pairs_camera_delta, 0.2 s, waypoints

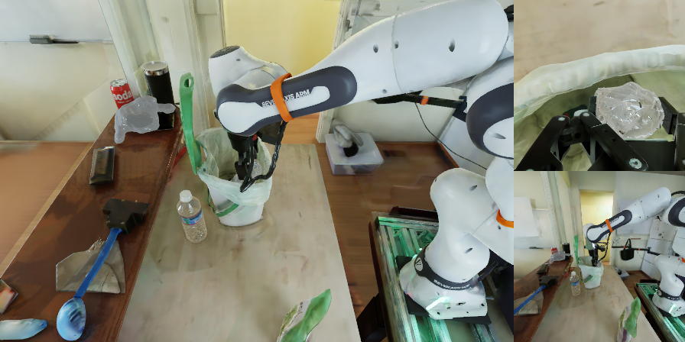R -14 13 781, 16 76 63, -20 65 -73, 66. Camera 726, 0 -72 -69

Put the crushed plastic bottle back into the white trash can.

position x=+0 y=+10 z=+11 rotation rx=+0.0 ry=-1.8 rz=+0.0 grip=-40
